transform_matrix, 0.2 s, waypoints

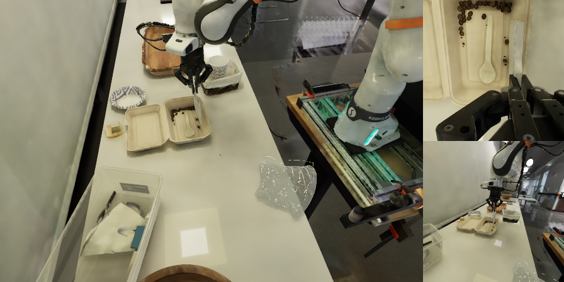R 529 -236 170, 0 3 -100, -100 0 0, 8. Camera 651 474 716, -17 -64 -75, -97 25 0
matrix: -0.002 -1.000 -0.003 0.529 -0.999 0.002 0.033 -0.236 -0.033 0.003 -0.999 0.170; gripper: 0.008

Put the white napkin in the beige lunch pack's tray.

matrix: 0.064 -0.998 -0.003 0.587 -0.998 -0.064 0.004 -0.240 -0.004 0.003 -1.000 0.070; gripper: 0.000
